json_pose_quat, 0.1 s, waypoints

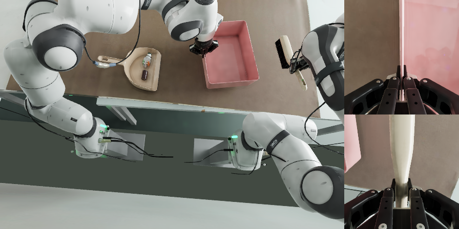R 266 -521 190, 0 0 -100, 19 -98 0, 21. L 360 -141 108, 3 -15 -99, 17 -97 16, 5. Camera -163 -24 926, 25 1 -97, 8 -100 1
{"right": {"position": [0.266, -0.521, 0.190], "rotation": [0.000, 0.996, 0.094, -0.003], "gripper": 0.021}, "left": {"position": [0.360, -0.141, 0.108], "rotation": [0.079, 0.993, 0.088, 0.009], "gripper": 0.005}}

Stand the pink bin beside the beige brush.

{"right": {"rotation": [0.000, 0.996, 0.094, -0.002], "gripper": 0.000}, "left": {"position": [0.360, -0.138, 0.107], "rotation": [0.077, 0.993, 0.090, 0.008], "gripper": 0.000}}
